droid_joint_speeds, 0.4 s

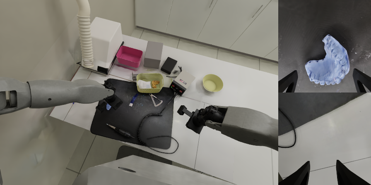R joints -63 -56 111 115 -61 -54 -7, 352 -166 142, 3 9 -100, 93 -38 0, 40. L joints 43 58 -93 -93 -92 -46 24, 401 297 29, 0 0 -100, 46 89 0, 83. Torso joints -136. Base. Head 14 66. Camera 145 72 878, 40 9 -91, 23 -97 1

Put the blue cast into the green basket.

[0.00, 0.00, 0.00, 0.00, 0.00, 0.00, 0.00, 0.56, -0.01, -0.03, -0.01, 0.04, -0.02, 0.02, -0.03, 0.07, 0.000, 0.000, 0.000, 0.000, 0.00, 0.00]
